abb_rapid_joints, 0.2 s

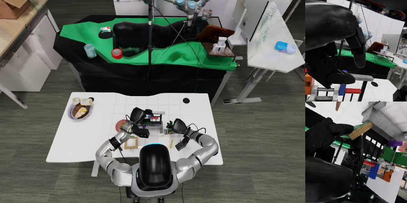R joints -61 -69 104 10 -26 -8 -60, 318 -139 133, 44 28 -86, 28 86 42, 6, tips -8 80 125, 3 95 122, -44 50 62. L joints -45 45 -43 -17 8 18 9, 329 -4 276, 20 -65 -74, -51 57 -64, 22, tips -14 -73 125, -14 -105 125, -52 -47 58. Camera -146 11 1138, 57 -3 -82, -7 -100 -1
T_ROB_R: MoveAbsJ [-61.1,-69.5,103.7,9.9,-26.3,-8.3,-60.4], vmax, fine, tool0;
T_ROB_R: g_MoveTo 6.3;
T_ROB_R: Set_thumb [-7.9,80.0,124.8];
T_ROB_R: Set_index [3.0,94.7,121.9];
T_ROB_R: Set_middle [-43.7,50.4,62.0];
T_ROB_L: MoveAbsJ [-45.0,45.2,-43.2,-17.4,8.2,18.0,8.8], vmax, fine, tool0;
T_ROB_L: g_MoveTo 22.2;
T_ROB_L: Set_thumb [-14.3,-72.9,125.1];
T_ROB_L: Set_index [-13.5,-104.6,124.6];
T_ROB_L: Set_middle [-51.6,-47.3,58.4];

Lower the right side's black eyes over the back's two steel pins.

T_ROB_R: MoveAbsJ [-58.8,-70.6,102.2,9.0,-21.1,-11.0,-64.6], vmax, fine, tool0;
T_ROB_R: g_MoveTo 0.0;
T_ROB_R: Set_index [2.8,95.3,122.1];
T_ROB_L: MoveAbsJ [-44.3,39.3,-47.7,-15.6,14.6,15.0,15.3], vmax, fine, tool0;
T_ROB_L: g_MoveTo 19.0;
T_ROB_L: Set_thumb [-14.4,-72.5,125.2];
T_ROB_L: Set_index [-13.5,-104.8,124.6];
